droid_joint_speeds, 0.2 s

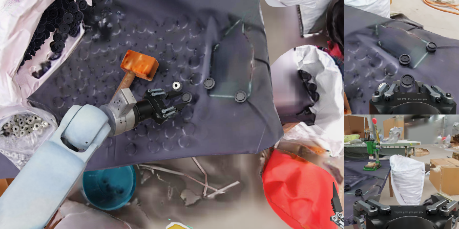R joints -97 80 33 129 10 -13 -5, 424 -197 127, 96 16 -23, 16 -99 -3, 103. L joints -16 -38 69 -73 -60 20 33, 617 203 35, 35 -53 -77, -83 -55 0, 32. Camera 448 -3 859, 14 27 -95, 3 -96 -27

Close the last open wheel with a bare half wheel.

[0.00, 0.00, 0.00, 0.00, 0.00, 0.00, 0.00, 0.00, 0.02, 0.01, -0.04, 0.15, 0.00, -0.01, 0.06, 0.73]
